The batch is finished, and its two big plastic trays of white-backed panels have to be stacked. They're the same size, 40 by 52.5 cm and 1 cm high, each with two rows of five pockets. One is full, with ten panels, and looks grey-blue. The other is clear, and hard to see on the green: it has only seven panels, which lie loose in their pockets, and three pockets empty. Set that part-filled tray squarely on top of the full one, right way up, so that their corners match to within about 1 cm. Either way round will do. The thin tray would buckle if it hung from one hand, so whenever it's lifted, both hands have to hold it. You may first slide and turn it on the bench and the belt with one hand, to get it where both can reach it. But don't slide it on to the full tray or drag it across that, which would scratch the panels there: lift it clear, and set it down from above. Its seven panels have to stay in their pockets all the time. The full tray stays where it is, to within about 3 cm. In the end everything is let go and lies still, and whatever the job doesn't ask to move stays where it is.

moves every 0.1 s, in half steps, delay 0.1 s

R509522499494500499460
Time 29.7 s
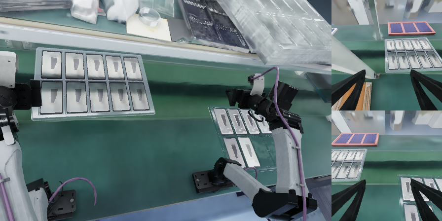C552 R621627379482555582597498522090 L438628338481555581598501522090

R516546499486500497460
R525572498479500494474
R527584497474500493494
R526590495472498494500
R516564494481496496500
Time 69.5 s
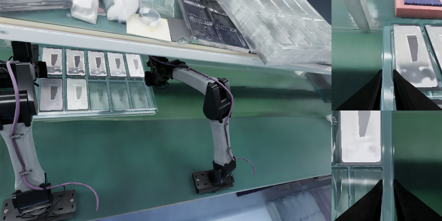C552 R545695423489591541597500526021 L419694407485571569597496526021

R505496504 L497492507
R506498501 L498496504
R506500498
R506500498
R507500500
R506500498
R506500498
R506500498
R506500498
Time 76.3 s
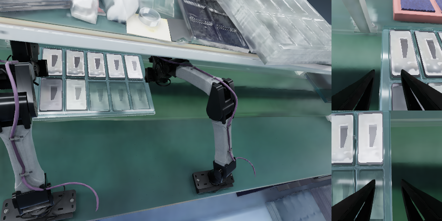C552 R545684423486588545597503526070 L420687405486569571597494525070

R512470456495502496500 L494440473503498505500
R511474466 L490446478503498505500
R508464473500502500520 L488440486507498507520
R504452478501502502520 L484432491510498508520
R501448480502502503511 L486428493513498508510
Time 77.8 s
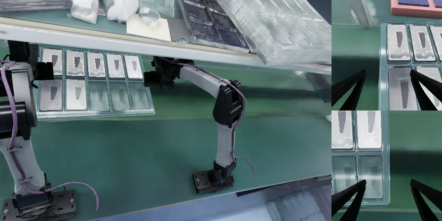C552 R548682413490592539597499525089 L424684396488574566597494524089

R498490501 L482478509508498504500
L487494506
R501506502 L494498506
R500504500 L497498507
R501504502 L500498507
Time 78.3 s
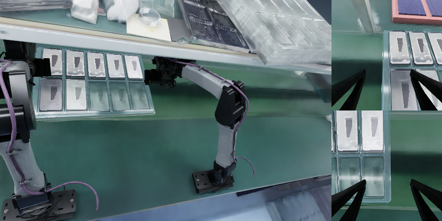C552 R548679413489591540597500525089 L421679397486571569597495525089

R501504502 L501500504
R500504500 L501504502
R500504500 L503506501
R501504502 L502508499
R500504500 L502506499
R500504500 L503508501
R500504500 L502508499
R500504500 L502506499
L502506499
L502506499
R500504500 L502506499
L502506499
L500506500
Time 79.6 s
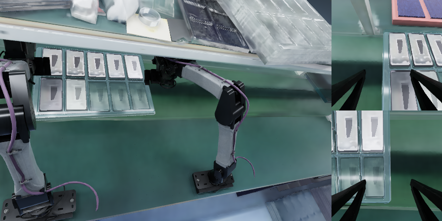C552 R548679413489591540597500525089 L421679398486570570597495525089

L500504500
hold
hold
hold
hold
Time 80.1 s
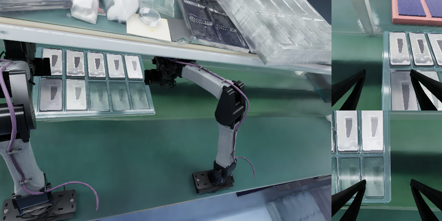C552 R548679413489591540597500525089 L421679398486571569597495525089

hold
hold
hold
hold
hold
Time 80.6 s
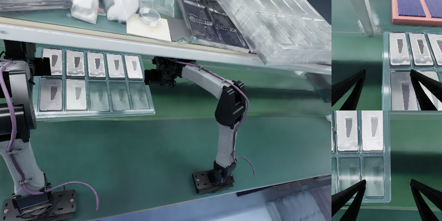C552 R548679413489591540597500525089 L421679398486570570597495525089

hold
hold
hold
hold
hold
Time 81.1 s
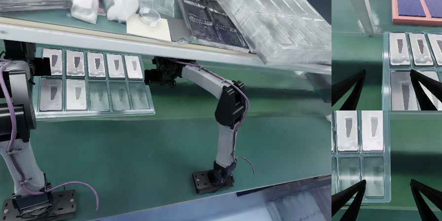C552 R548679413489591540597500525089 L421679398486570570597495525089

done
